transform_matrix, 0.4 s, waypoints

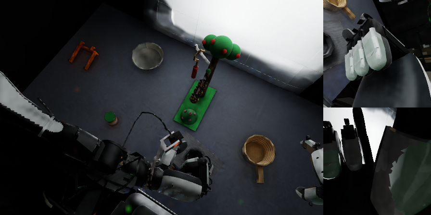R 421 -274 185, 10 39 -91, -92 -33 -23, 95, tips 29 132 73, 30 10 82, 22 75 8, 38 73 -4, 53 71 -16. L 306 -21 176, 63 -12 -77, -18 -98 0, 66, tips 24 -118 81, 24 -27 84, 19 -74 16, 36 -73 4, 52 -73 -8. Camera 186 16 740, 32 19 -93, 51 -86 0
right matrix: 0.390 -0.916 0.095 0.421 -0.860 -0.326 0.393 -0.274 -0.329 -0.235 -0.915 0.185; gripper: 0.095; thumb: 0.029 0.132 0.073; index: 0.030 0.010 0.082; middle: 0.022 0.075 0.008; ring: 0.038 0.073 -0.004; little: 0.053 0.071 -0.016
left matrix: 0.755 -0.184 0.629 0.306 -0.143 -0.983 -0.117 -0.021 0.640 -0.001 -0.769 0.176; gripper: 0.066; thumb: 0.024 -0.118 0.081; index: 0.024 -0.027 0.084; middle: 0.019 -0.074 0.016; ring: 0.036 -0.073 0.004; little: 0.052 -0.073 -0.008

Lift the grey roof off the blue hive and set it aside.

right matrix: 0.391 -0.915 0.097 0.423 -0.859 -0.325 0.394 -0.275 -0.329 -0.238 -0.914 0.186
left matrix: 0.760 -0.186 0.622 0.307 -0.142 -0.983 -0.120 -0.023 0.634 0.003 -0.773 0.166; gripper: 0.074; thumb: 0.024 -0.117 0.081; index: 0.024 -0.028 0.084
